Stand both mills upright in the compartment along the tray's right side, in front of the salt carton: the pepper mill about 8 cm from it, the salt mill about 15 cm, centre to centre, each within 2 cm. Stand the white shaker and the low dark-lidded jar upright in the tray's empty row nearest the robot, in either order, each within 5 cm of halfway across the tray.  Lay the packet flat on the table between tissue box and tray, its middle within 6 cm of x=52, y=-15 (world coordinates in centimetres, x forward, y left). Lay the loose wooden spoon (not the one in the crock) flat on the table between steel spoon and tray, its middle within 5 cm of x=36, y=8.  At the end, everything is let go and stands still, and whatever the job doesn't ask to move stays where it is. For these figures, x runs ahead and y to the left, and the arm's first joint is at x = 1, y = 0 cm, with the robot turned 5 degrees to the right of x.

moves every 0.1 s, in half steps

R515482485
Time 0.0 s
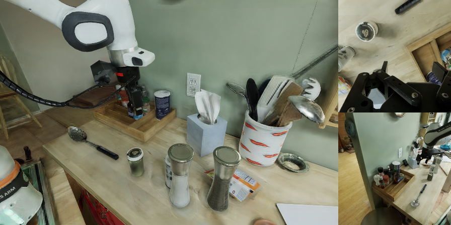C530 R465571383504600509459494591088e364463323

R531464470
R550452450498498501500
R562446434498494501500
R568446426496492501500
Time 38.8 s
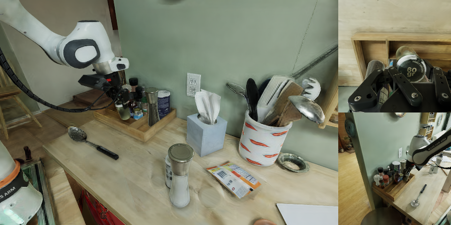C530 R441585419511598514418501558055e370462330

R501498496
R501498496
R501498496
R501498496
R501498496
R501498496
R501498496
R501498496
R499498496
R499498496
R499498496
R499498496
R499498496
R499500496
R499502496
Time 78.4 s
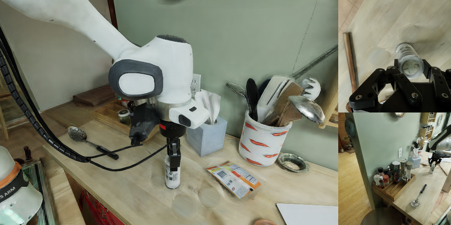C530 R497594340498600500495500600050e396466334

R464426540
R445406562501502496490
R434412573500502494490
R425426574500502494490
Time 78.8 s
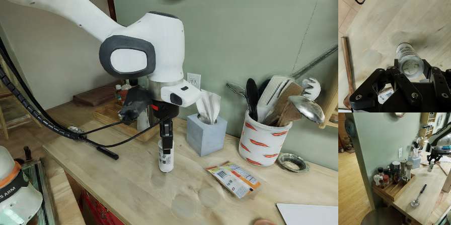C530 R491583349498600502494498600050e387464332

R423440566500504494490
R441462542498504494490
R443466541498504494490
R444468545498504494490
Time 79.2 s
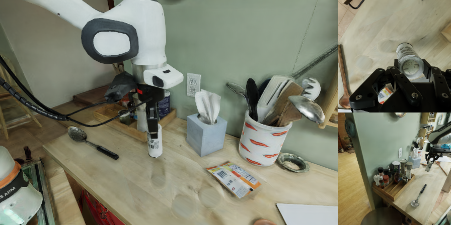C530 R482576357499600503494497600050e376463328

R437464556498504494490
R450470544498504494490
R447470547500504492490
R445470549500504492490
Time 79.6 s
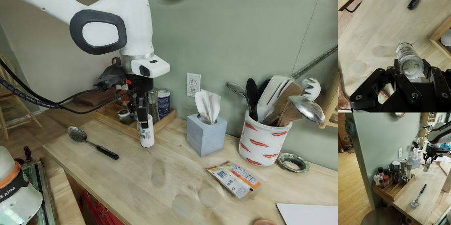C530 R475572365500600504494496600050e369463325

R438468558502504493490
R449472548500504494490
R447472553502506493490
R443472556503506495490
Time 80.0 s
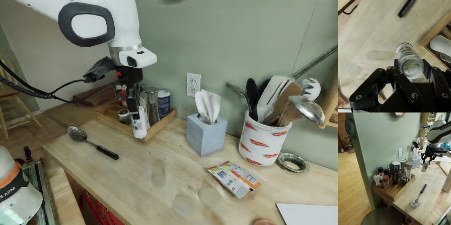C530 R468568372502600505493495600050e363463323

R436472566505506494490
R449478554505506494490
R447480555505506494490
R444480558505506494490
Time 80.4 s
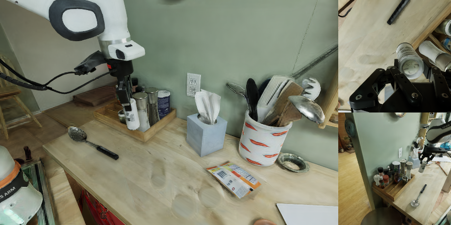C530 R461565380503600507493494600050e358464320

R438480568505506494490
R449484554503506495490
R448486557503506495490
R446486559505506494490
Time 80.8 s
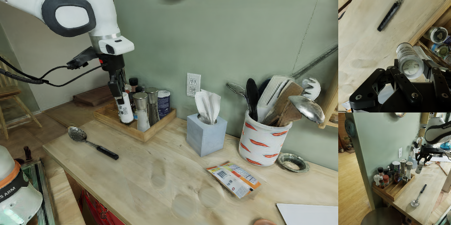C530 R452562390505600509493492599050e353466318

R439486570505506494490
R452490556505506494490
R450492558505506494490
R449496562505506494490
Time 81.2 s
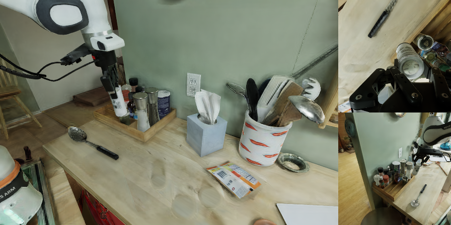C530 R444561398505599510493490599050e351467317

R444496572505506494490
R457498560505506494490
R459500566504506493490
R460504572506506492490
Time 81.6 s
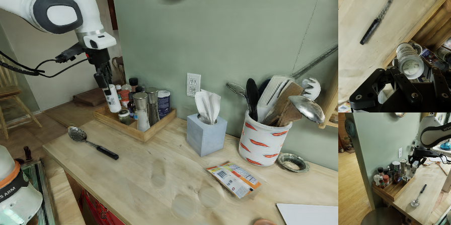C530 R436560407506599511493490599050e350467316

R455506582508506491490
R466506568507506494490
R469518572505506494490
R472530577505506496490
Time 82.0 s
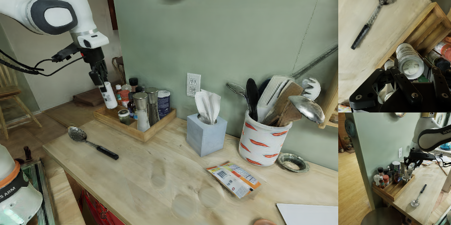C530 R430561414508599512493488599050e349467317

R480530568505506496490
R490544565506506498490
R500548558506506498490
R505550553506506498490
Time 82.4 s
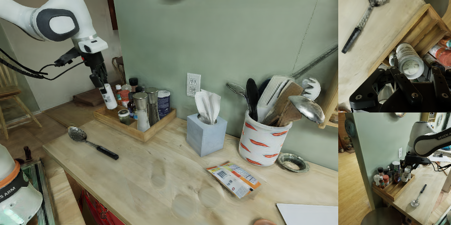C530 R427566422510599514493487599050e353465321

R504552543504504499490
R504548534
R504542528
R505534524503506497490
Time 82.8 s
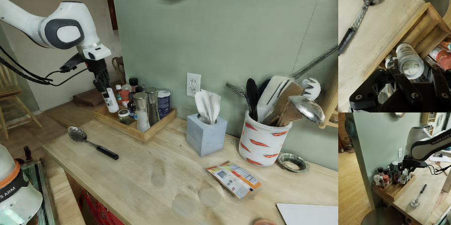C530 R427572425509599514493487599050e357464325

R504530522503506497490
R504526520503506497490
R506526519503504497490
R506526519503504497490
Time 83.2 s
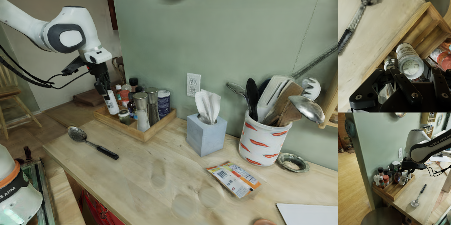C530 R427575426508599514493487599050e359464327

R505522517503504497490
R504518515503504497490
R504512515503506495490
R506508513503506495490
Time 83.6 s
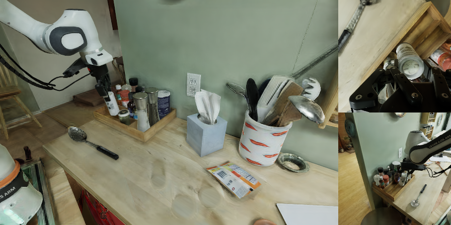C530 R427577426508599514493487599050e360463328

R506506513503504495490
R507506510503504495490
R507506508
R506506505
